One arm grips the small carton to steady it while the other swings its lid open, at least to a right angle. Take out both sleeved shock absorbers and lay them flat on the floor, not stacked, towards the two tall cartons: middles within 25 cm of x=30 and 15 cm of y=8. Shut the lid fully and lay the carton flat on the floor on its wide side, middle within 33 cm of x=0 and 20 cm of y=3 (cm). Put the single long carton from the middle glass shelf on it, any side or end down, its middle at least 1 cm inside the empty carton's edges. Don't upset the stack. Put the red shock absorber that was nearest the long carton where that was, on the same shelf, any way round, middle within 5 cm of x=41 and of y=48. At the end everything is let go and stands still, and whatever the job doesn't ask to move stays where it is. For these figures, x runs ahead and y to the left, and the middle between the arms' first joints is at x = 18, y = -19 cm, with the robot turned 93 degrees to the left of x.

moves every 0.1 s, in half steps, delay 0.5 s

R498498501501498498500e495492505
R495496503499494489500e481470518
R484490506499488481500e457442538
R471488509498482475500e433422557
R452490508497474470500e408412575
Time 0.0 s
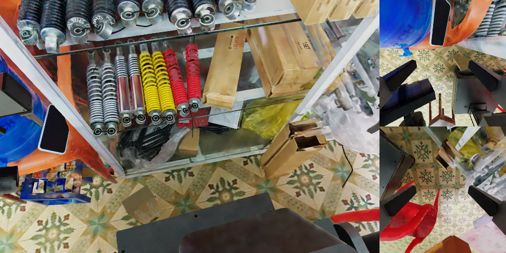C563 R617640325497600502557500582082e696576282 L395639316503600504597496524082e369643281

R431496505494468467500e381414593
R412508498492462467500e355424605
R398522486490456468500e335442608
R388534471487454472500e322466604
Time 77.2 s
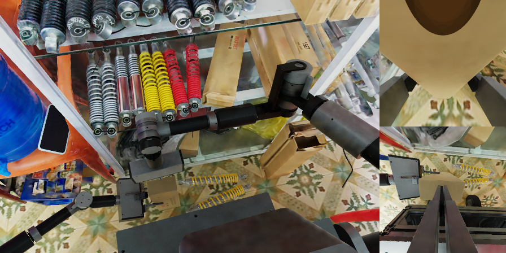C563 R474710304496600504595503530000e561635333 L471759299586547518521500402052e356684222

R454480494525468517500e499556473
R453470496526468517500e500558469
R452460500528472520500e501560465
R456450503530476520500e503560464
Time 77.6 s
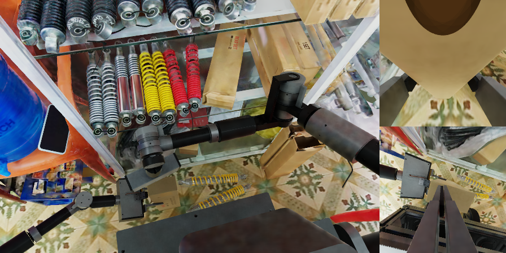C563 R468710304484598515586506551000e560644329 L471759299586547518521500402052e356684222

R461442508532480521500e502558461
R467434516532484519500e503558457
R477428523533488517500e503556455
R488422530533492515500e504554453
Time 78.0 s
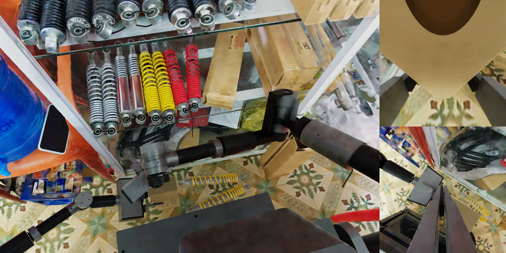C563 R457705304466590528570504571000e560655324 L471759299586547518521500402052e356684222

R499420537534498513500e504550452
R510422542532504512500e504546452
R523424545529508510500e504544452
R535428548528510505500e504540452
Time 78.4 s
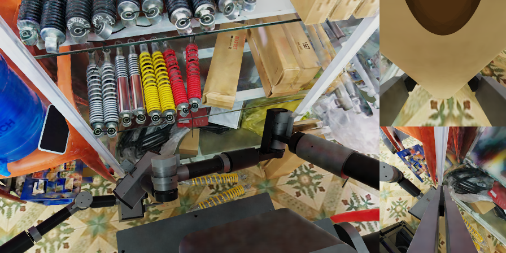C563 R450691308449574543559493580000e561667315 L471759299586547518521500402052e356684222

R545434551526512505500e506536454
R551442551522516502500e505532458
R556450548519518499500e502528459
R555456541515516498500e504524462
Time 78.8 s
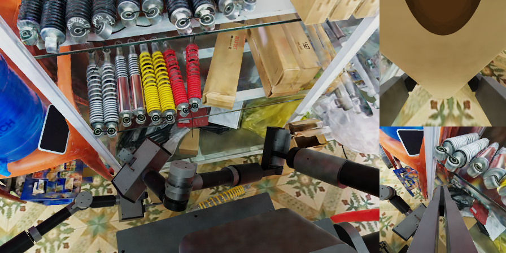C563 R450674317443556560560478577000e562677306 L471759299586547518521500402052e356684222

R554466537513514499500e507522467
R552474532511514499500e507518473
R543482524507512498500e504512478
R531486516505508497500e500508484
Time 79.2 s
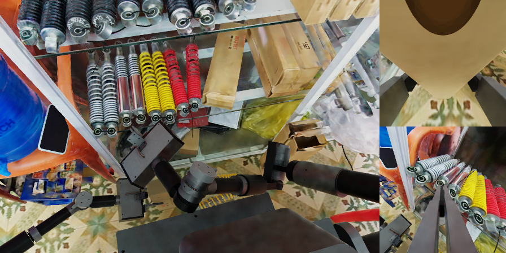C563 R460659328449541576568465565000e563685296 L471759299586547518521500402052e356684222

R518492509e501506490
R505498503e501502496
hold
hold
